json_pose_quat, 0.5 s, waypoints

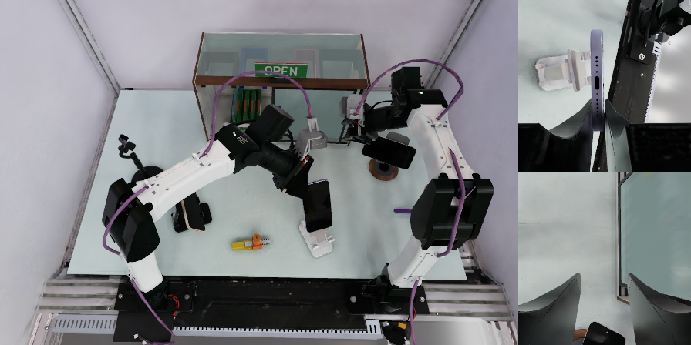R 393 -199 225, 24 77 -58, 94 -3 35, 41. L 203 -85 226, -15 -79 -59, -84 -22 50, 10. Camera -169 6 955, 51 2 -86, 2 -100 -2
{"right": {"position": [0.393, -0.199, 0.225], "rotation": [0.184, -0.585, -0.671, -0.417], "gripper": 0.041}, "left": {"position": [0.203, -0.085, 0.226], "rotation": [0.423, 0.763, -0.462, 0.160], "gripper": 0.010}}

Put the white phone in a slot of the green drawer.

{"right": {"position": [0.317, -0.125, 0.237], "rotation": [0.352, -0.574, -0.589, -0.447], "gripper": 0.040}, "left": {"position": [0.286, -0.026, 0.259], "rotation": [0.397, 0.573, -0.614, 0.371], "gripper": 0.000}}
